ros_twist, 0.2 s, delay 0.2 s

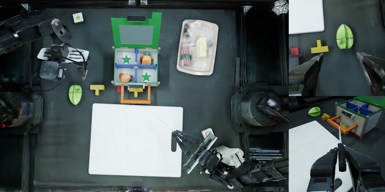R -89 -138 119, 63 75 -22, 77 -63 4, 10. L 113 222 121, -57 0 -82, 7 100 -5, 61. Camera -4 -6 856, 7 -2 -100, 0 -100 2

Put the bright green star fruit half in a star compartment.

right_twist: {linear: {x: 0.000, y: 0.000, z: 0.000}, angular: {x: 0.00, y: 0.00, z: 0.00}}
right_gripper: {position: 0.000}
left_twist: {linear: {x: 0.000, y: -0.005, z: 0.007}, angular: {x: -0.01, y: -0.02, z: -0.01}}
left_gripper: {position: 0.062}
